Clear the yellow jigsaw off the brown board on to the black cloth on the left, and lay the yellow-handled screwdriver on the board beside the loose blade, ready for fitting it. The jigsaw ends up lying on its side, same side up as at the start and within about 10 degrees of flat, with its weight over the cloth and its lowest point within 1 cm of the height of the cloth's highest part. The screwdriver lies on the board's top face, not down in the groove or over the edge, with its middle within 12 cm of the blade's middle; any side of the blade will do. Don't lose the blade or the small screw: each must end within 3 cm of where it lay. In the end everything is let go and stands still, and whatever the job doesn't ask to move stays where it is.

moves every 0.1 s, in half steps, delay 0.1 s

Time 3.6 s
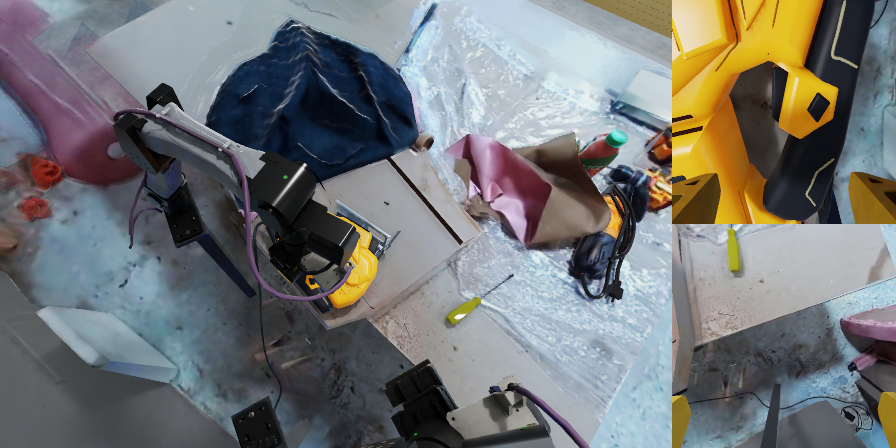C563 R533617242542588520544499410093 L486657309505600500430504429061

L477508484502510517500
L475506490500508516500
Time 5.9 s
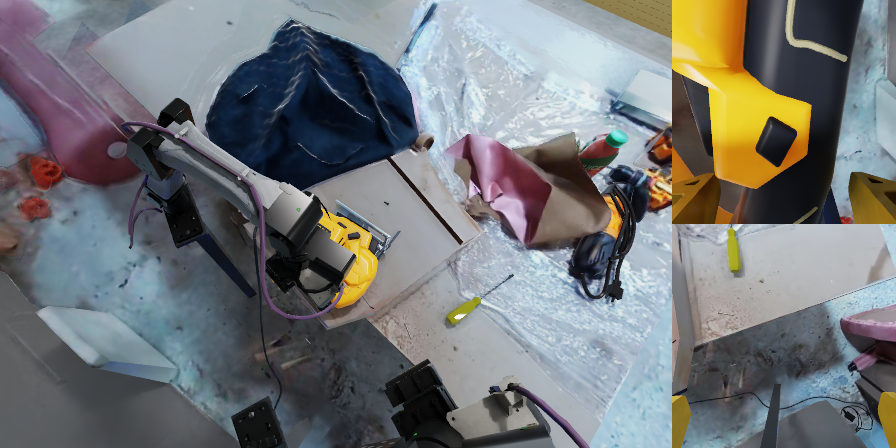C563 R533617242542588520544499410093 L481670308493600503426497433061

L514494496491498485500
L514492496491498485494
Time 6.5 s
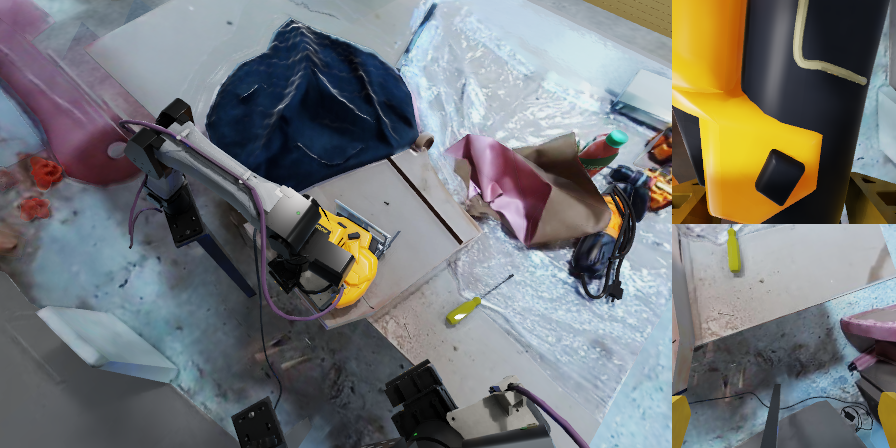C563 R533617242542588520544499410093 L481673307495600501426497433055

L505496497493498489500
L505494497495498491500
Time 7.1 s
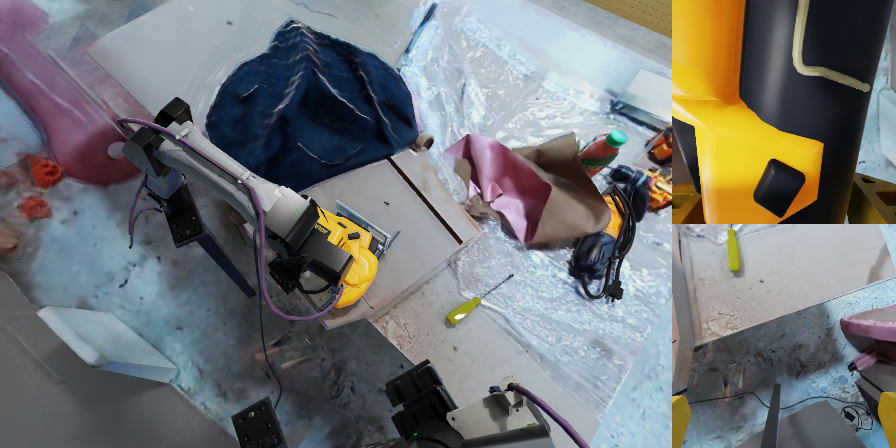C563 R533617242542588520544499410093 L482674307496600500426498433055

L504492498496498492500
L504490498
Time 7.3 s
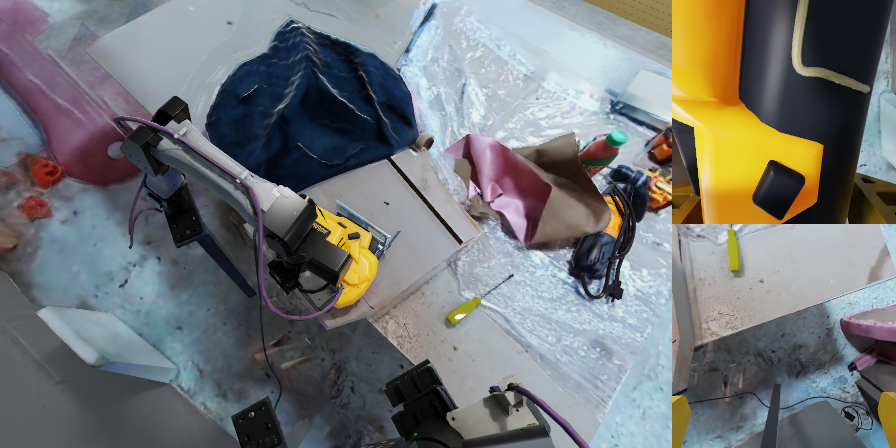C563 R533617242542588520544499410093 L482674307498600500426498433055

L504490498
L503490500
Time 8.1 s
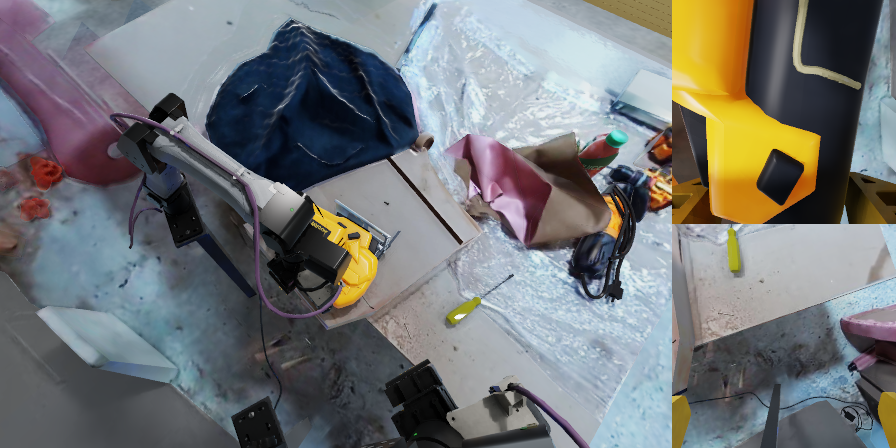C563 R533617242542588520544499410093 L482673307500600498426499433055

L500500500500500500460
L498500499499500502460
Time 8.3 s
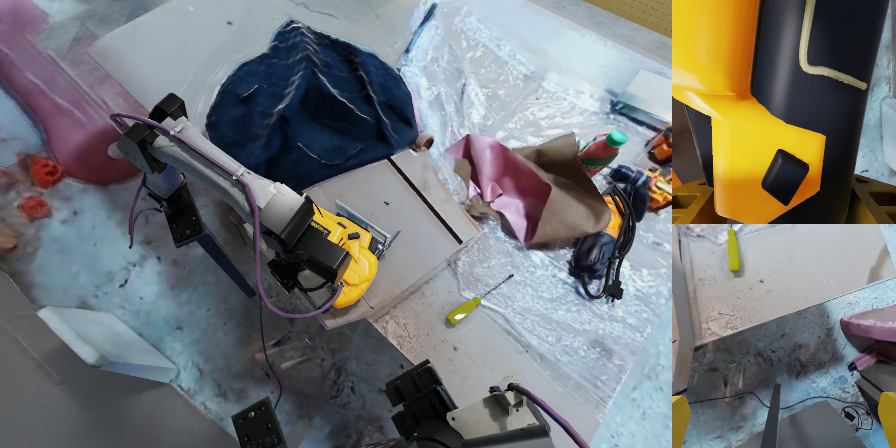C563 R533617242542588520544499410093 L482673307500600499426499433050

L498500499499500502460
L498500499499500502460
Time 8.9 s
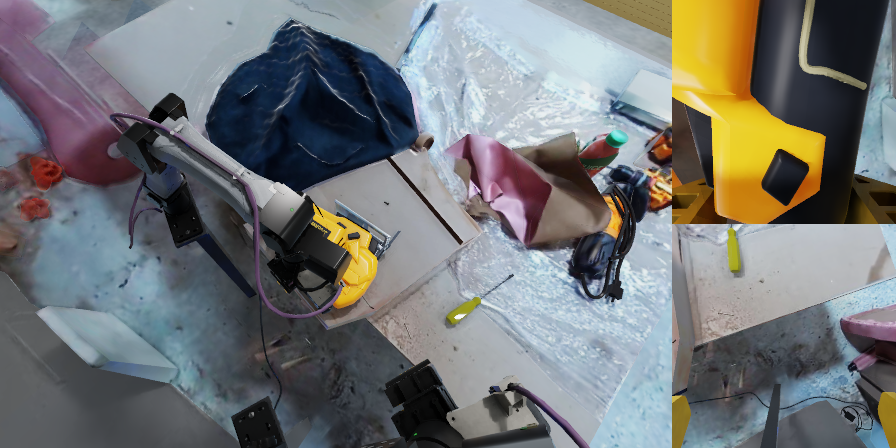C563 R533617242542588520544499410093 L482673307500600499426499433050

L498432499
L499420504
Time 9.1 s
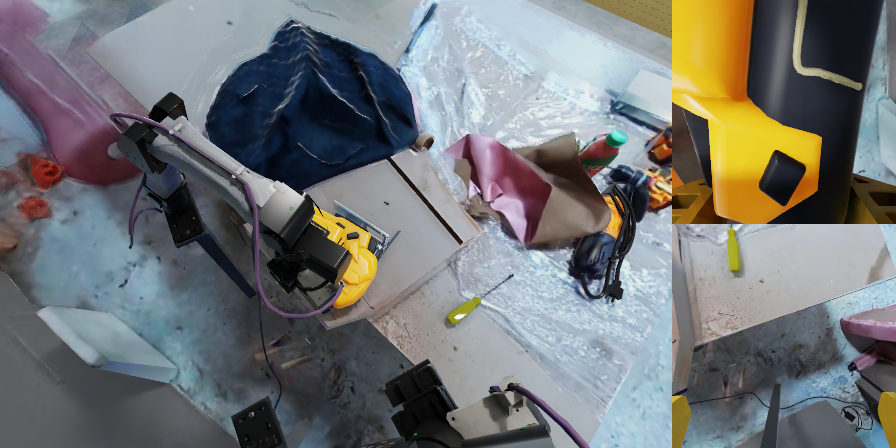C563 R533617242542588520544499410093 L482672306500600497426498433049

L505414509505502497490
L510412513506502492490
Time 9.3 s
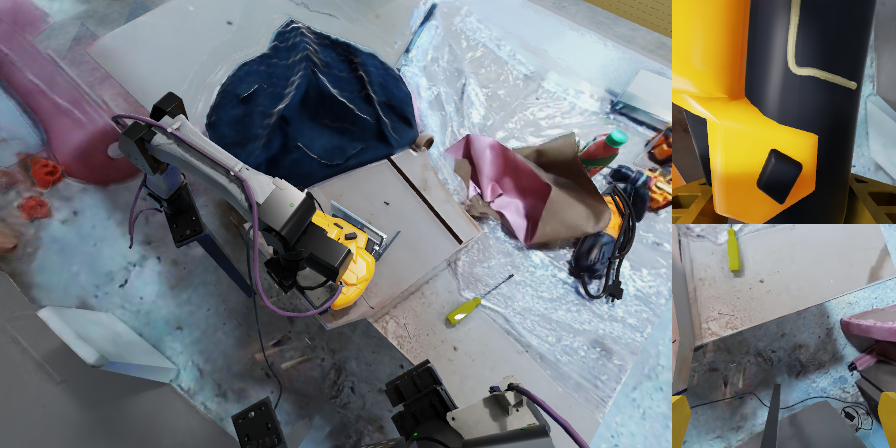C563 R533617242542588520544499410093 L480668305494600494427492432049

L519422518508502486490
L524436519509502482490
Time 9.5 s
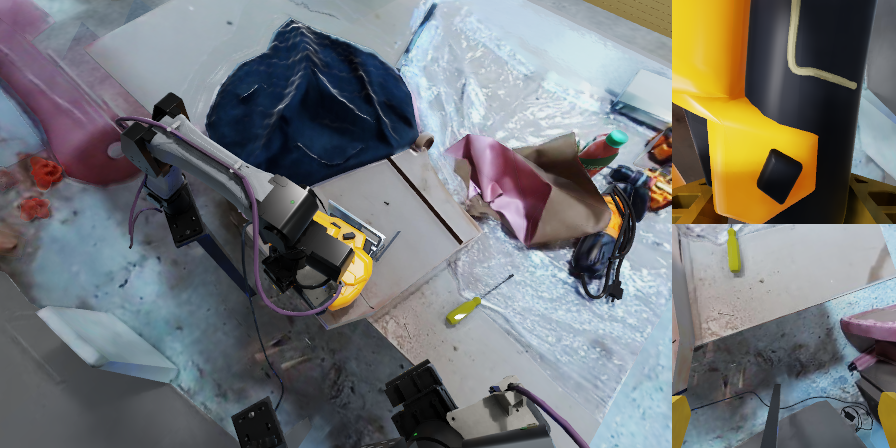C563 R533617242542588520544499410093 L479665304491599494427489433049

L522448520509502482490
L521456522511502483490
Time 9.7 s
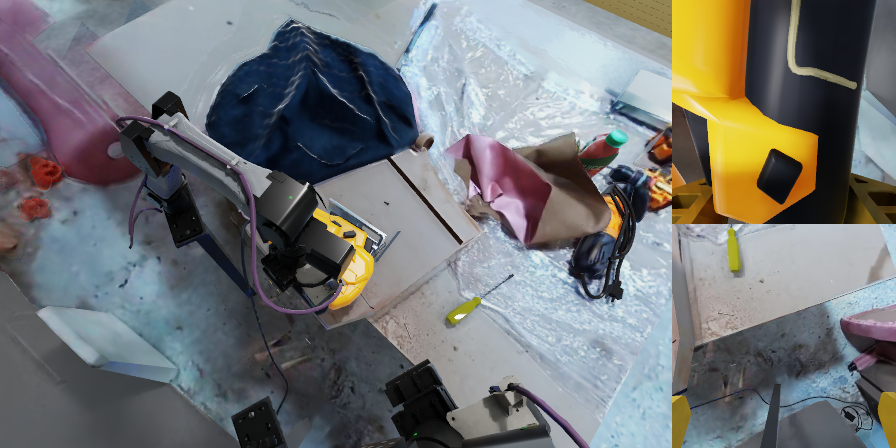C563 R533617242542588520544499410093 L479664304492599493427489433049

L522456520509502482490
L524456519509502482490
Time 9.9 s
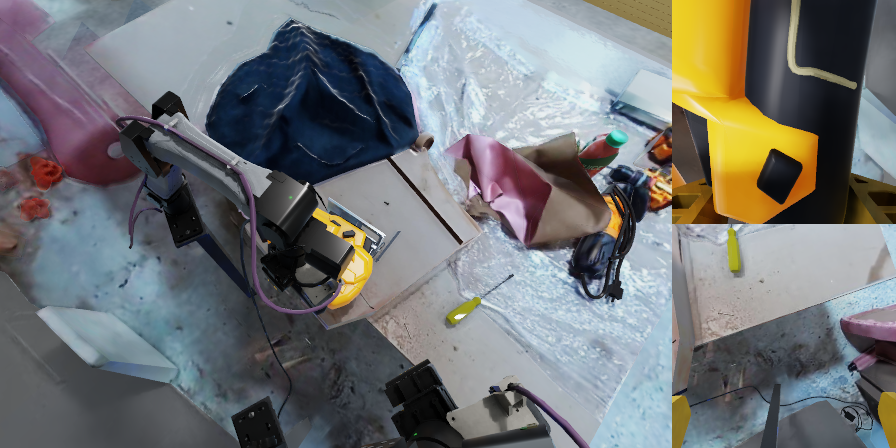C563 R533617242542588520544499410093 L479663304491599494427489433049

L526458518508500481490
L525464517509500482490
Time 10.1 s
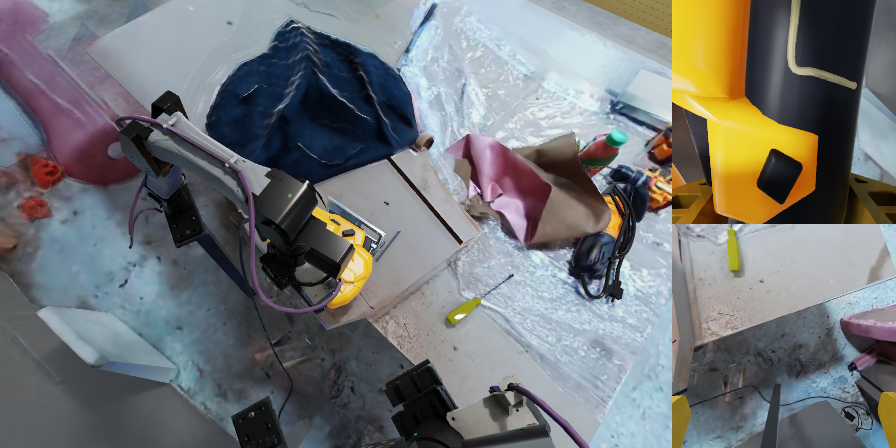C563 R533617242542588520544499410093 L479662304492599494427490433049

L522476517510500485490
L515484517507500488490
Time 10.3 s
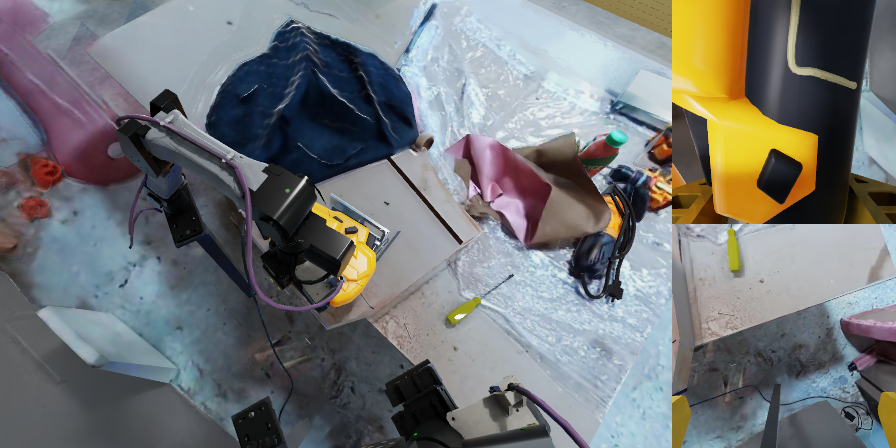C563 R533617242542588520544499410093 L480660304494600494427492433049

L509490512506500492490
L504492508502500494490
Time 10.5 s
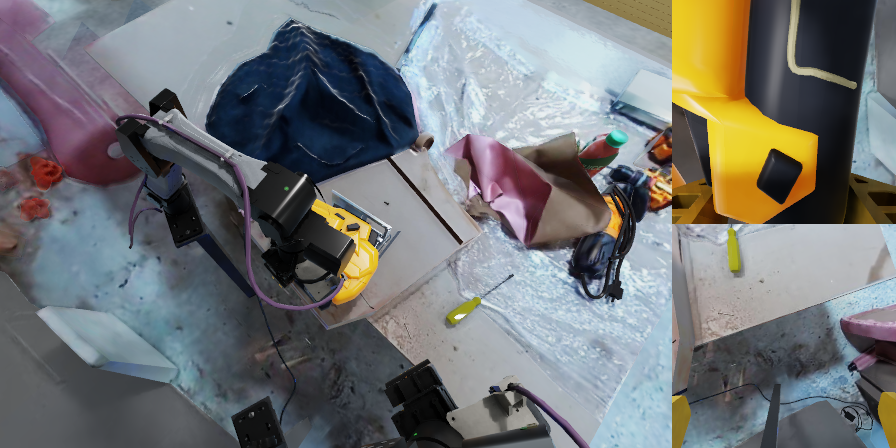C563 R533617242542588520544499410093 L482659305497600497426495432049

L503492505
L503492502
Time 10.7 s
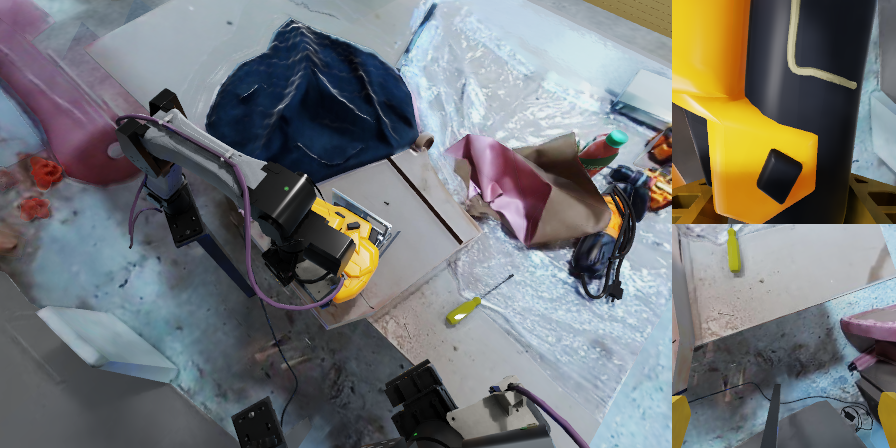C563 R533617242542588520544499410093 L482659306497600498426496432049

L503492500
L501494498
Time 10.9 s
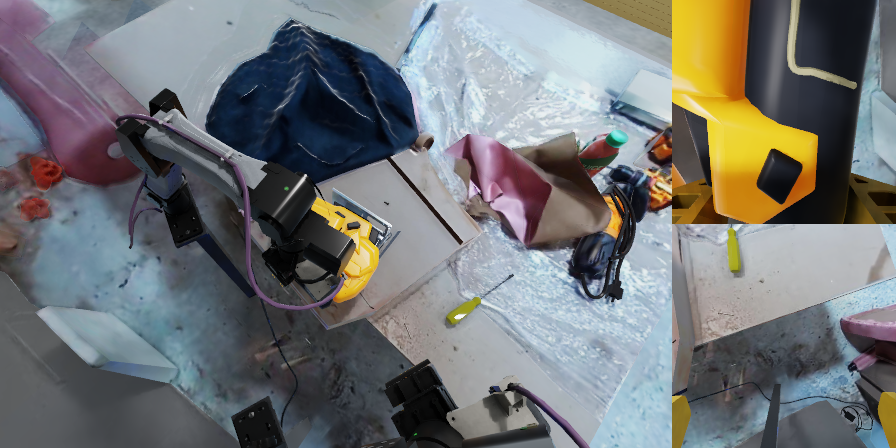C563 R533617242542588520544499410093 L482659306497600498426497432049

L495492522
L487492546
L480492571500496497490
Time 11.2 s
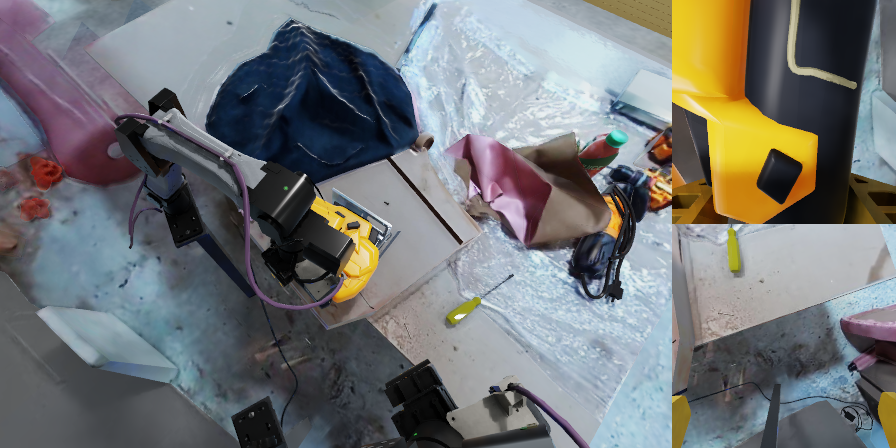C563 R533617242542588520544499410093 L481659307497600498426497433049

L481492589500490497490
L488494587498486496490
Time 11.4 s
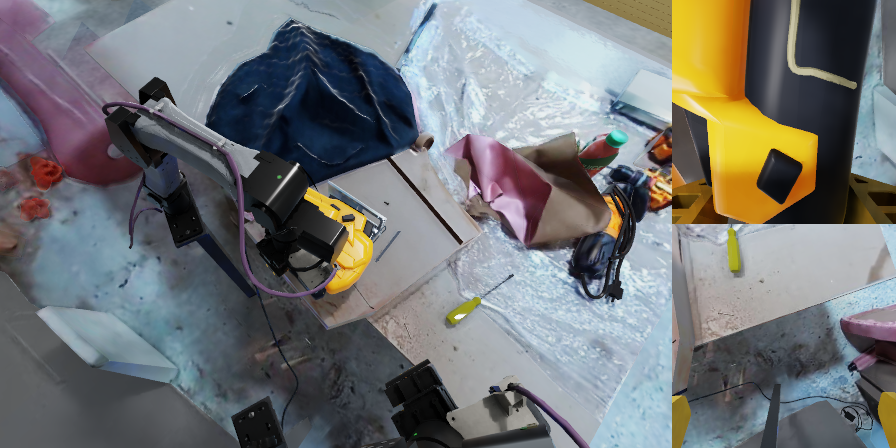C563 R533617242542588520544499410093 L479659310497600499426497433049

L488500583498486496490
L488504577497488495490
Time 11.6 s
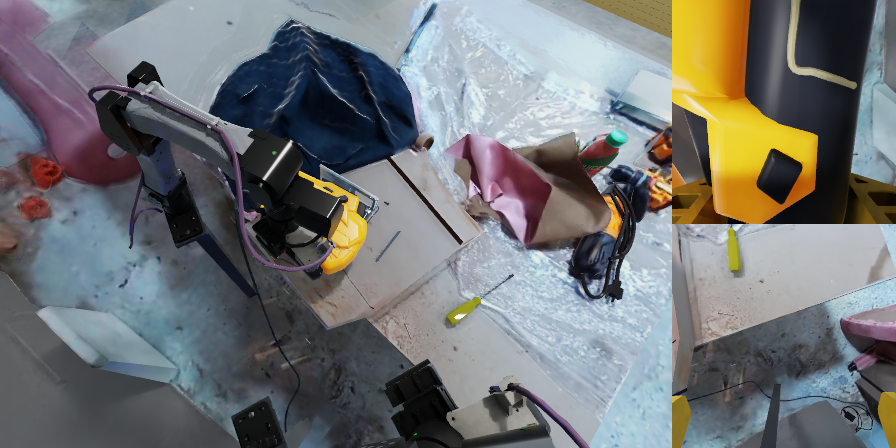C563 R533617242542588520544499410093 L476657321496600499430497429049

L489508573497490495490
L489508575498490496490
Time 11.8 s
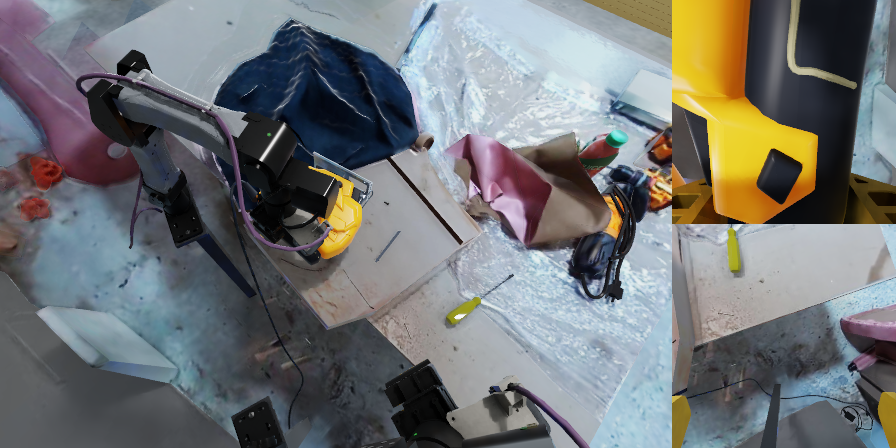C563 R533617242542588520544499410093 L475656326497600499432497427049

L489508578497490498490
L491510577497490498490
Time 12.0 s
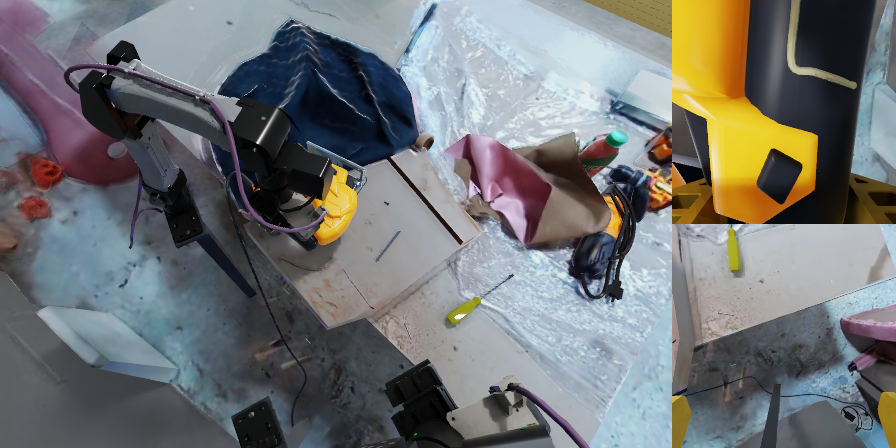C563 R533617242542588520544499410093 L472656334497600499436497424049

L489512578497490498490
L488514577497490498490
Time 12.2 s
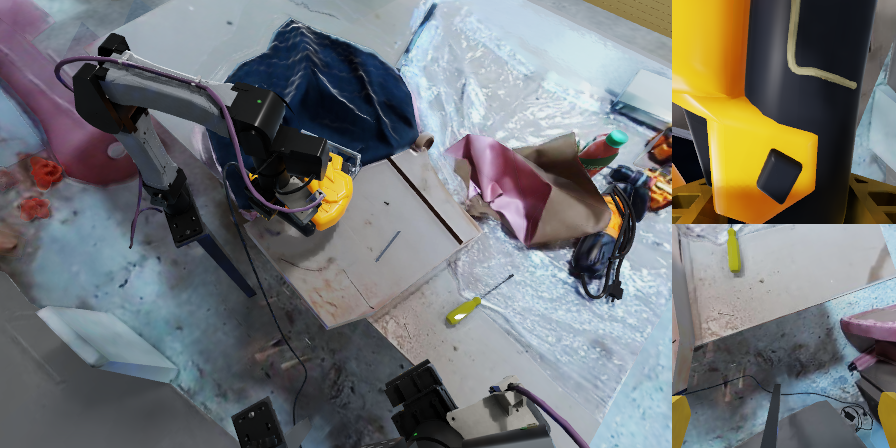C563 R533617242542588520544499410093 L470655342498600498439497421049

L489514575497492498490
L491514577497492498490
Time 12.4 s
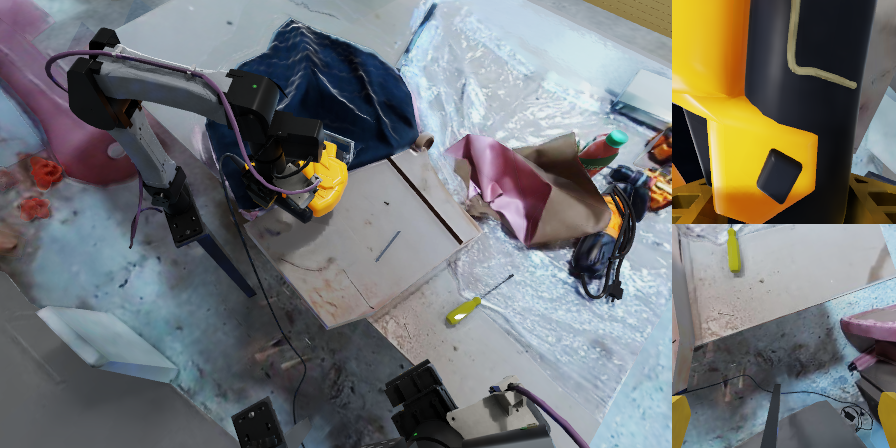C563 R533617242542588520544499410093 L468655349498600498442497418049

L491514577497492498490
L492516575497492498490
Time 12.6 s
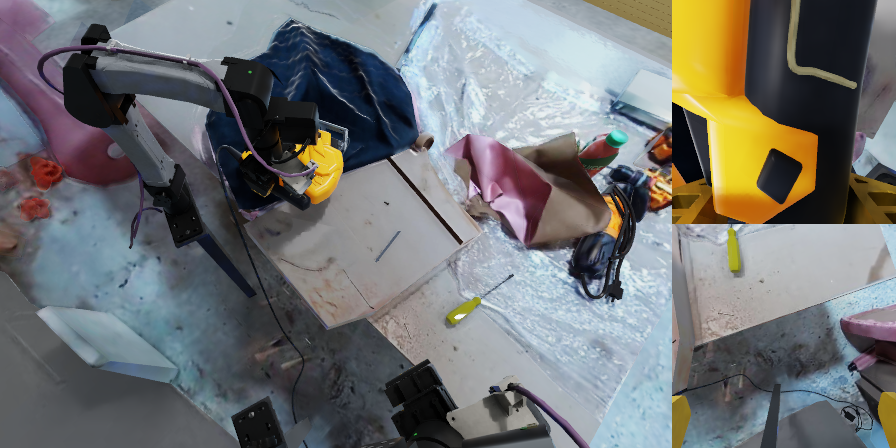C563 R533617242542588520544499410093 L466655356498600498446497416049

L491516577497492498490
L491516577497494498490
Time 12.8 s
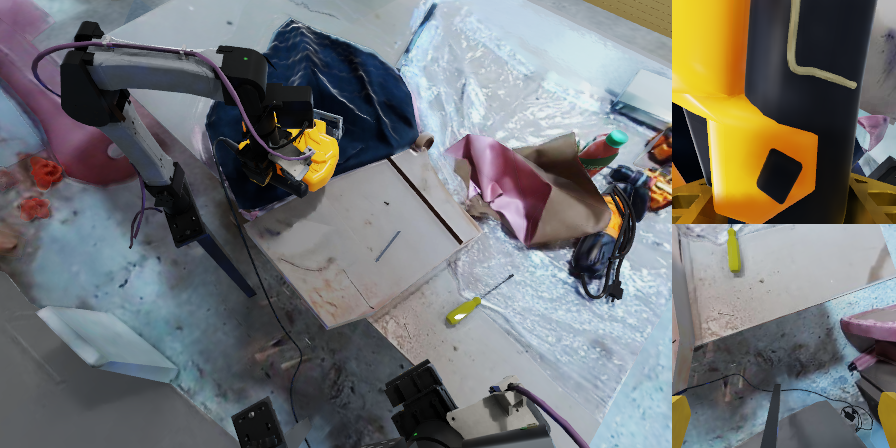C563 R533617242542588520544499410093 L464655362499600498449498414049

L491516577497494498490
L491520577497492498490
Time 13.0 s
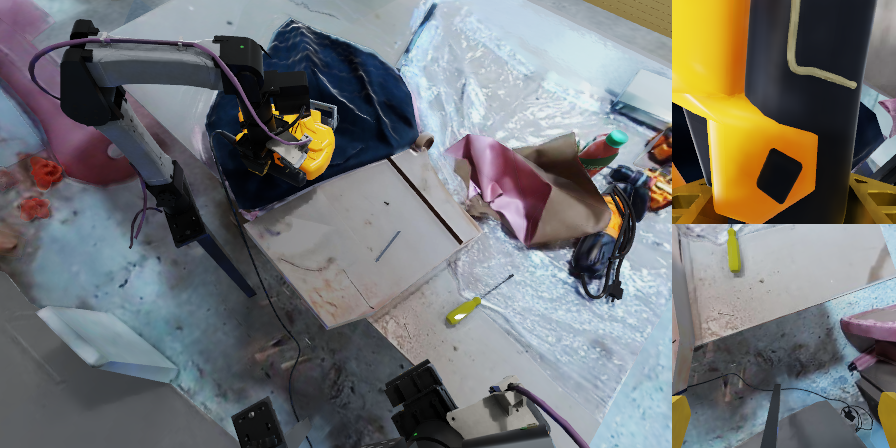C563 R533617242542588520544499410093 L463655368499600498452498412049

L489524578497492498490
L496524560497494498490
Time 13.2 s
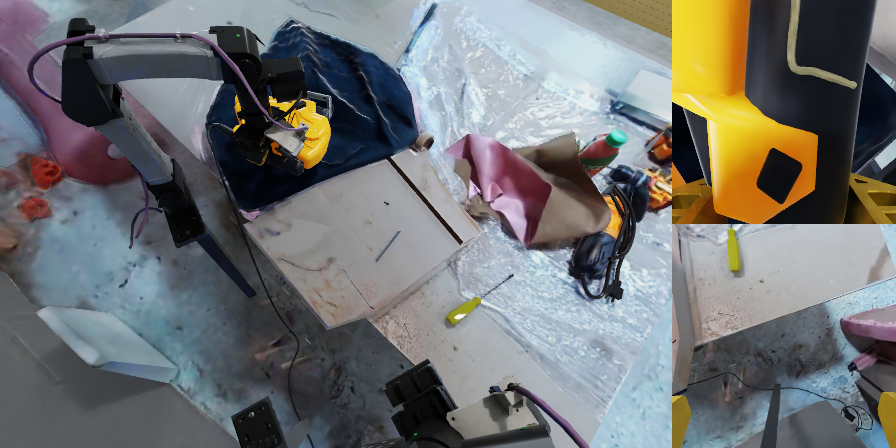C563 R533617242542588520544499410093 L460655376499600498456498410049

L503536548
L510546539497502495490
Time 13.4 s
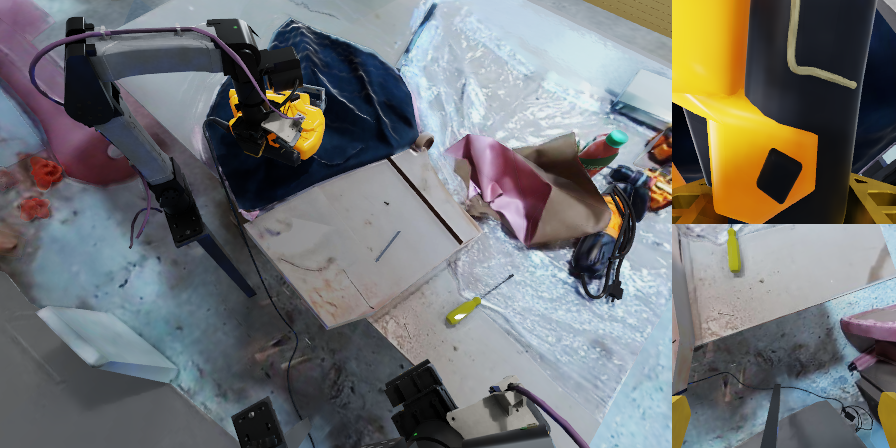C563 R533617242542588520544499410093 L458655381498600498459497409049

L519562525495504493490
L526566515495504491490
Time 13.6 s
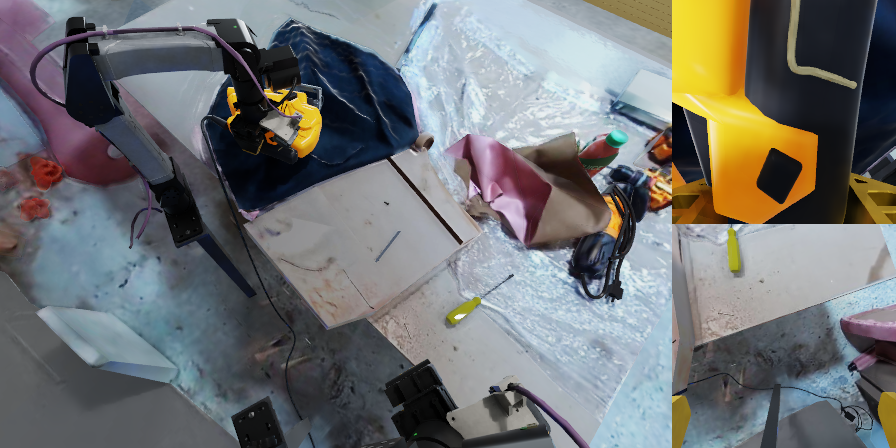C563 R533617242542588520544499410093 L456658384496600498460497409049

L534562509496502489490
L538546507497502488490
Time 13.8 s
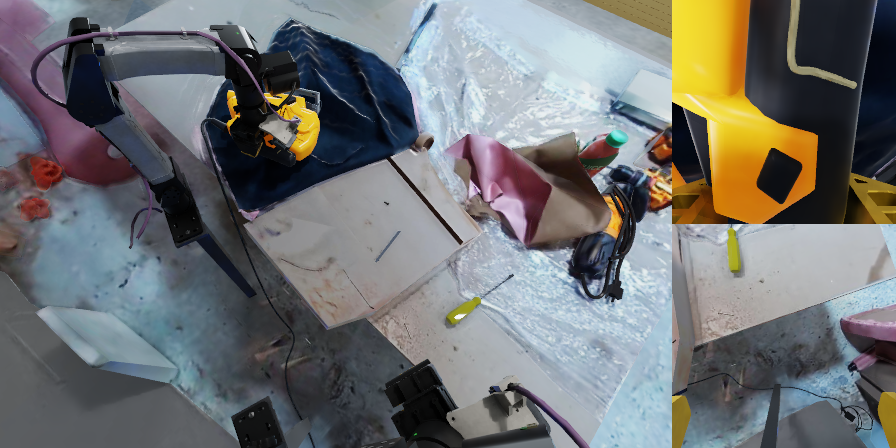C563 R533617242542588520544499410093 L455662385495600498459496409049

L539542508497500488490
L538542507497500488490
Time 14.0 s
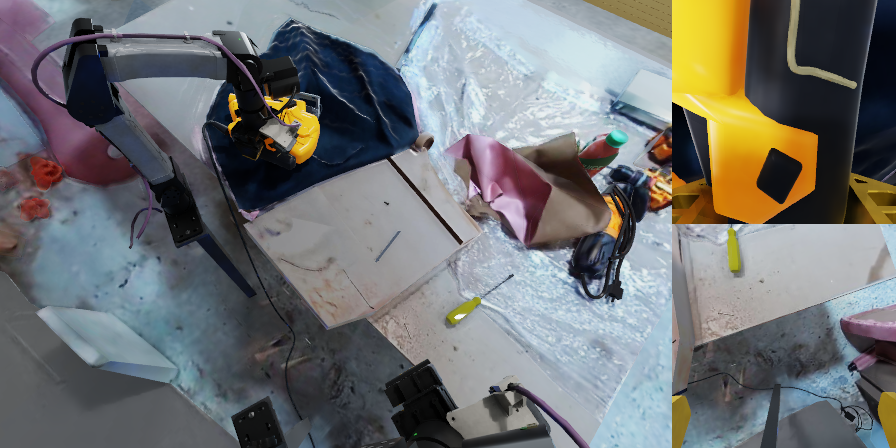C563 R533617242542588520544499410093 L455664385495600498458496409049

L536544506496500489490
L532544505495500491490
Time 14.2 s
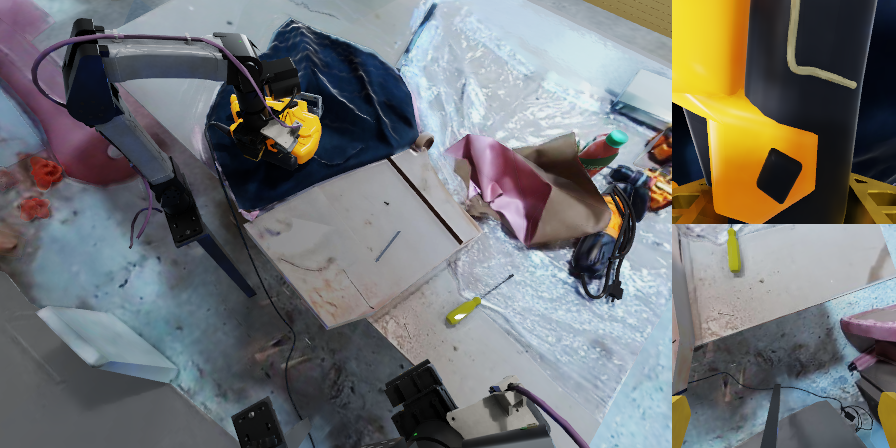C563 R533617242542588520544499410093 L455665385496600498458497409049

L532542505495500491490
L535544504496500489490
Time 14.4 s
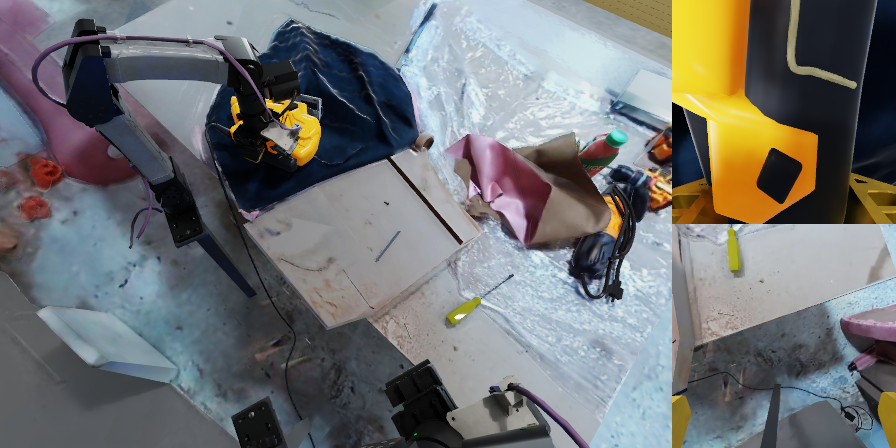C563 R533617242542588520544499410093 L455666385496600498458497409049

L535546504495500491490
L535540504495498491490
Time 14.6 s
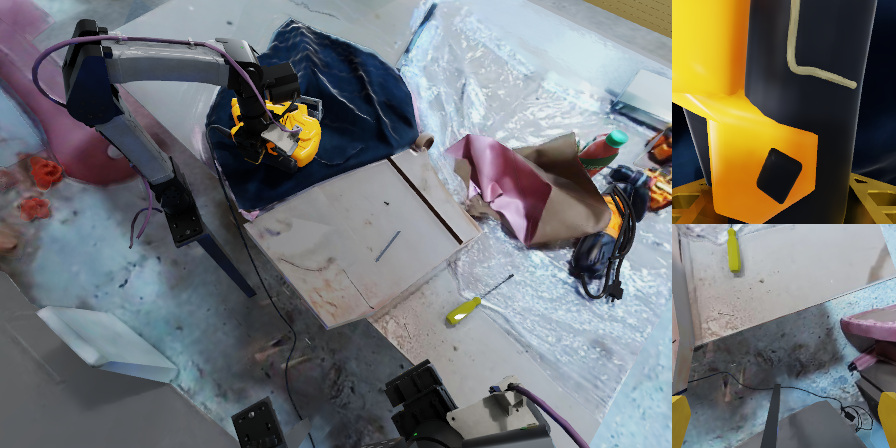C563 R533617242542588520544499410093 L455668385496600498458497409049

L535534504495498491490
L535530504495498491490
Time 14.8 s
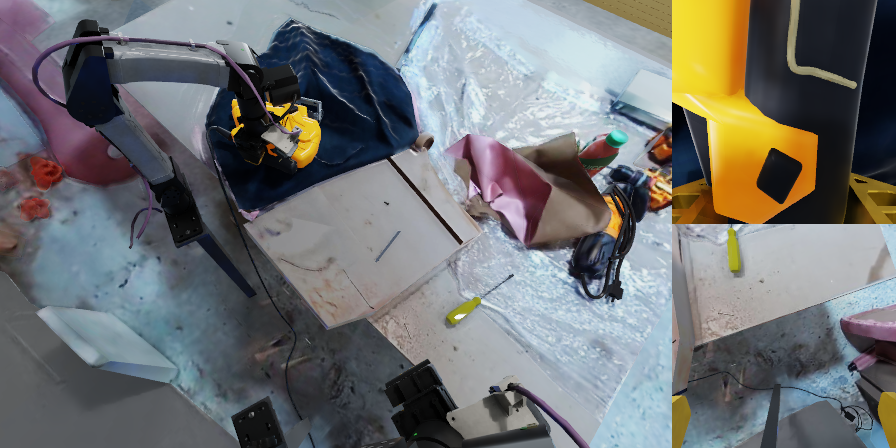C563 R533617242542588520544499410093 L455669385496600498458497409049

L533530503495498491490
L532530505495498491490
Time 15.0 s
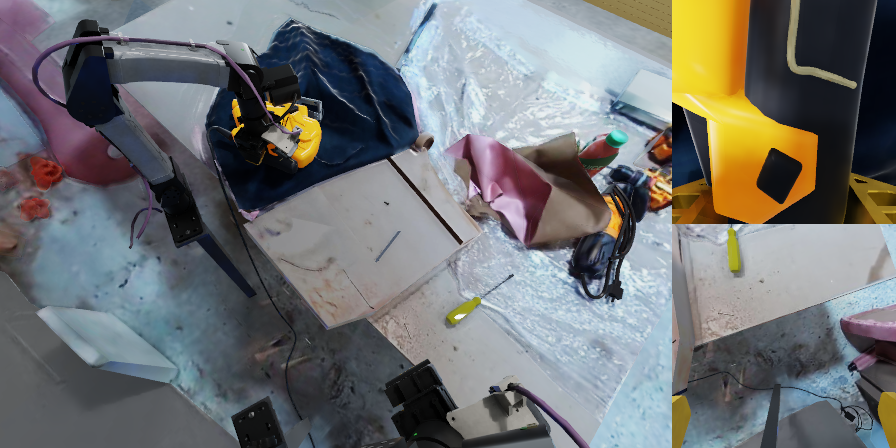C563 R533617242542588520544499410093 L455669385497600499458497409049

L532530505495498491490
L530526504495498491490
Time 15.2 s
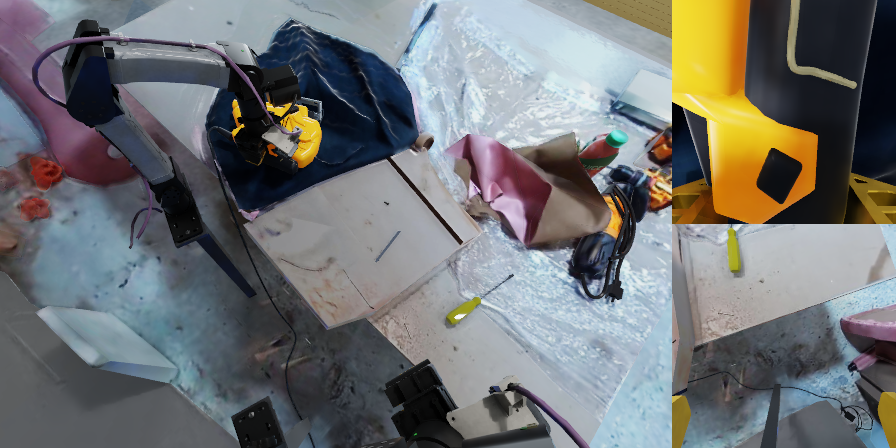C563 R533617242542588520544499410093 L455669385497600499458497409049

L529524502495500493490
L524522501497500495490
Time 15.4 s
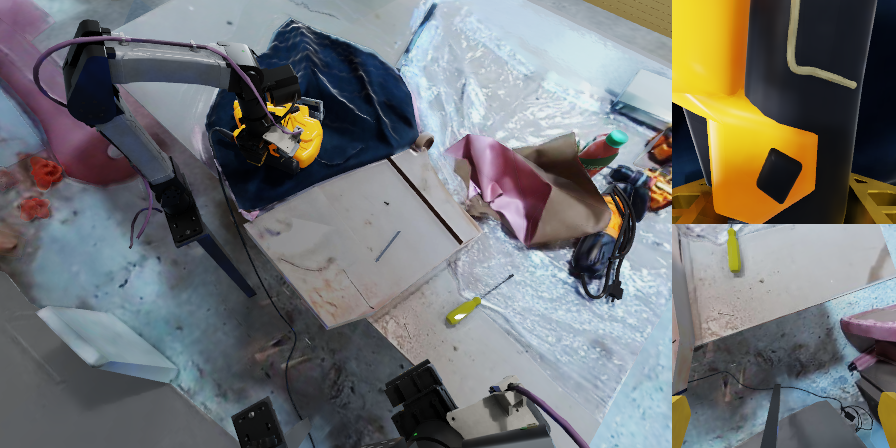C563 R533617242542588520544499410093 L457670385499600498458498409049

L518518499
L511516499
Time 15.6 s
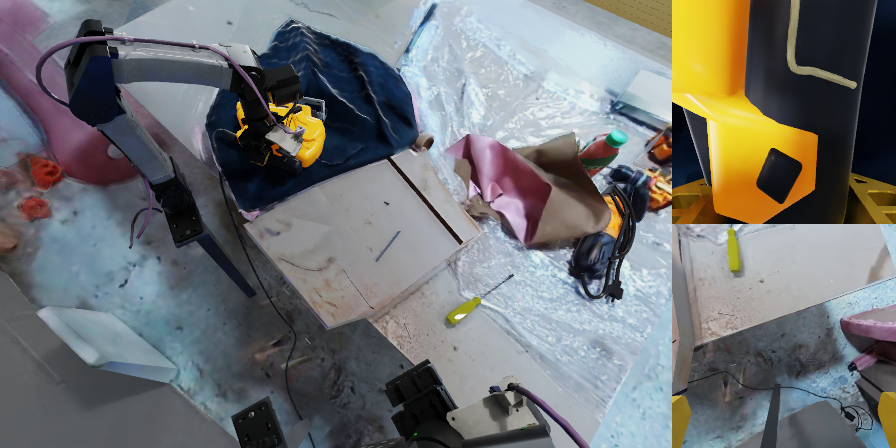C563 R533617242542588520544499410093 L458670386500600498458498409049

L507514498
L507514498
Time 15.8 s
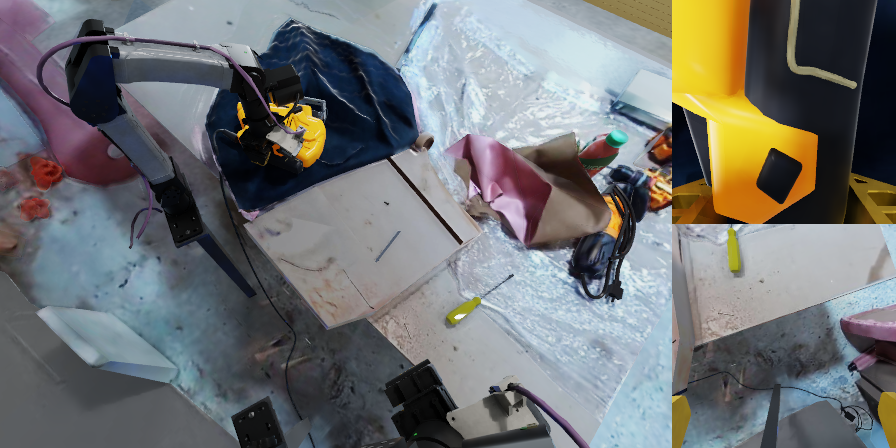C563 R533617242542588520544499410093 L458670386501600498458499409049

L505514497
R514520518498500503494 L505510494497500500514
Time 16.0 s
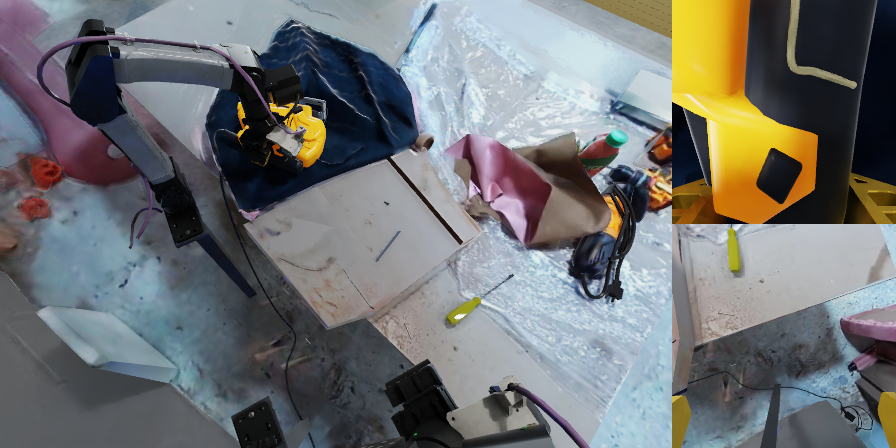C563 R533617242542588520544499410093 L458671386501600498458499409049

R526540535498498506494 L503506490497500500505
R540558549495498509500 L503504487
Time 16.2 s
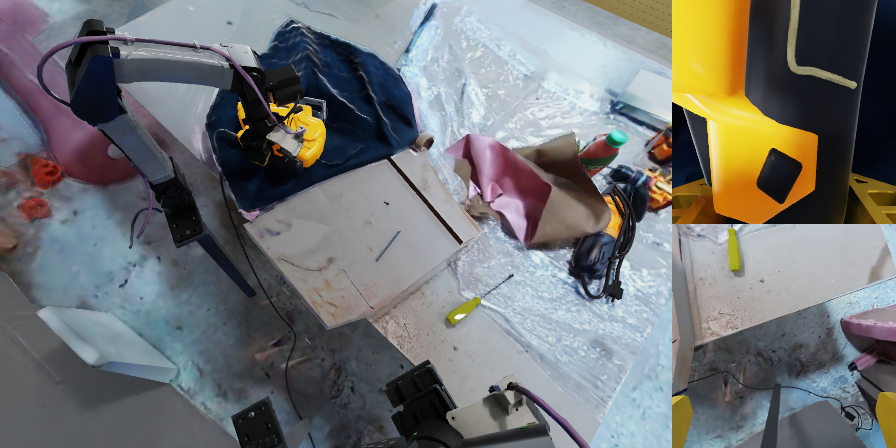C563 R533618243541589520545499411089 L459671386501600498458499409053

R540548539496502505500 L496504486
R546544539496504502494 L490502484493500505500
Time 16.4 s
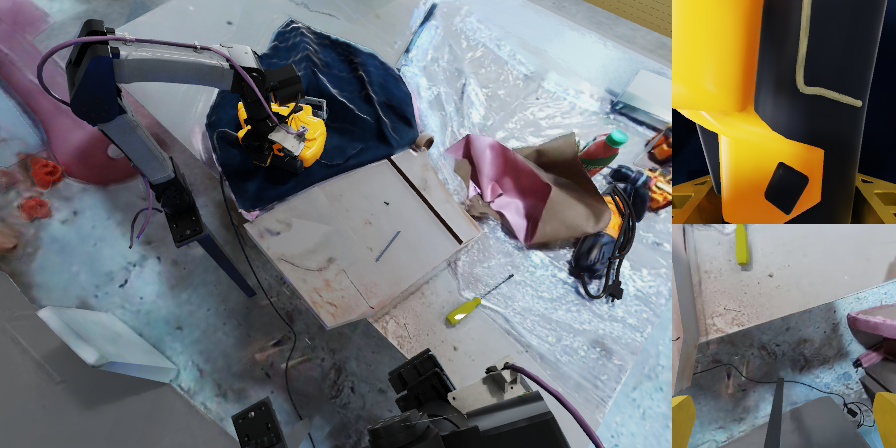C563 R535624248536591520548501412088 L460670386503600499458501409054

R549544541496504499494 L488500486493500505500
R553552549496504502500 L488496486493500505500
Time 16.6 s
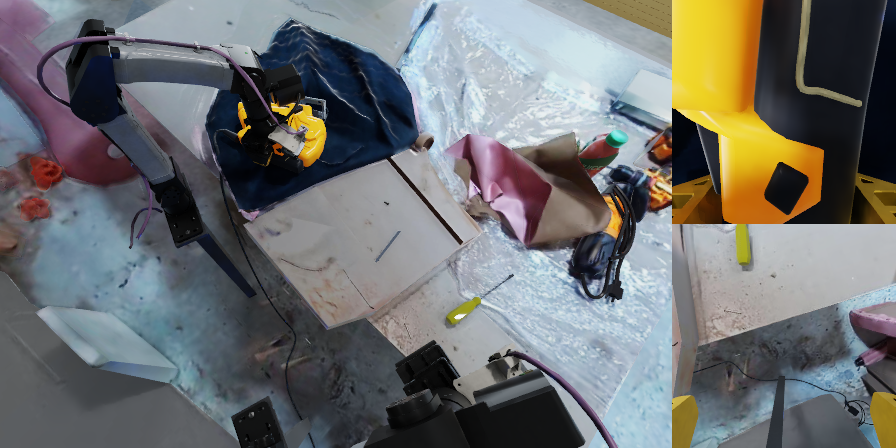C563 R537627250535592519548501412084 L460670386503600499458501409054

R545546540496504502500 L490496484493500505500
R545546540496504502494 L490490484493500505500
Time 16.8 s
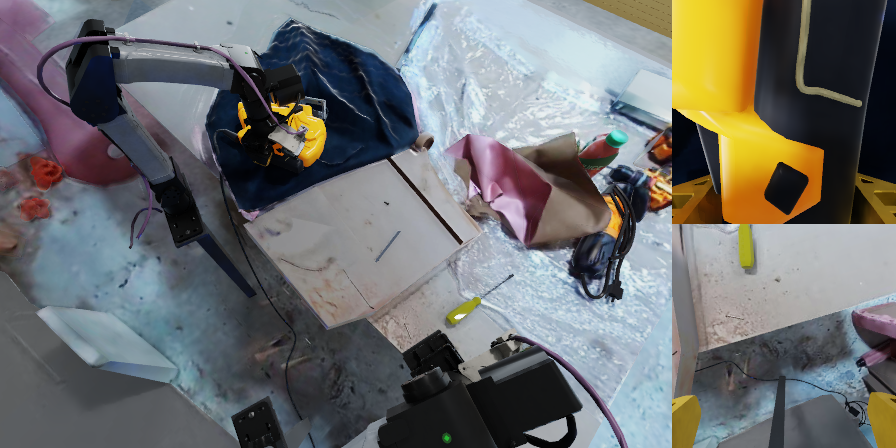C563 R541632254532593519549501413082 L460670386503600499458501409054

R545546543494504501494 L490482484493500505500
R549556551495504503500 L490474484493500505500
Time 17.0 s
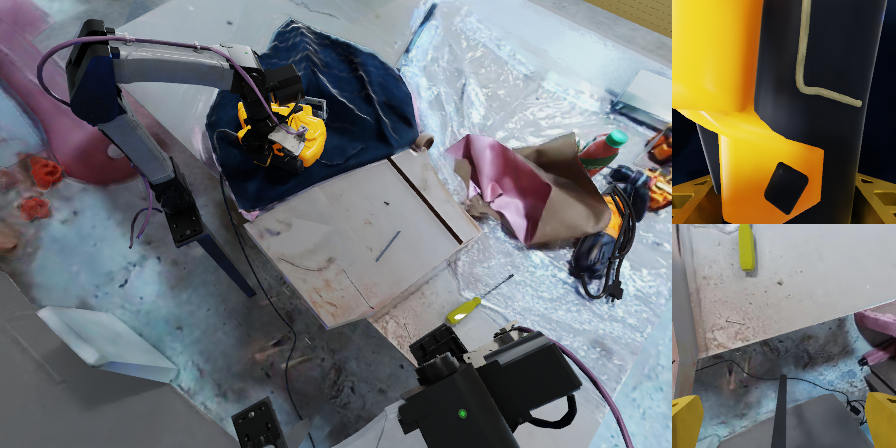C563 R543635257531593518549501413078 L460670386503600499458501409054

R542546541496504502500 L488474483493500505500
R545544540496504502494 L485464483492500507500
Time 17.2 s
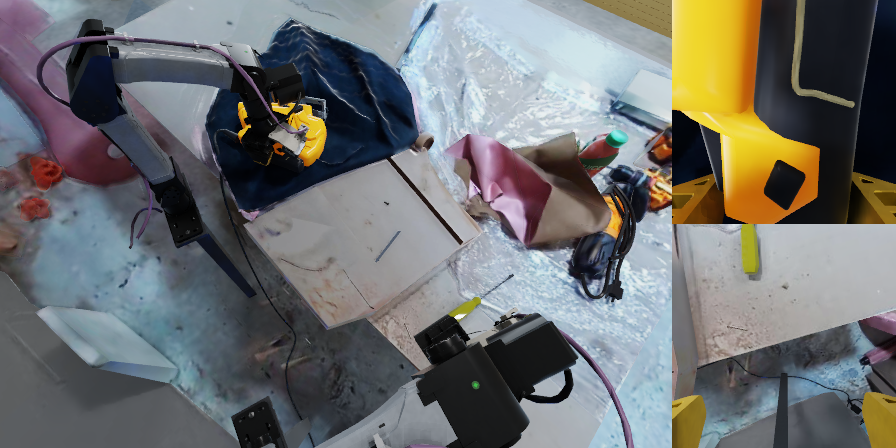C563 R546640261528595517549501413077 L461669386504600500458501409054

R547542544496504499494 L482454484492498507500
R552550554494502501500 L480442484494498508500
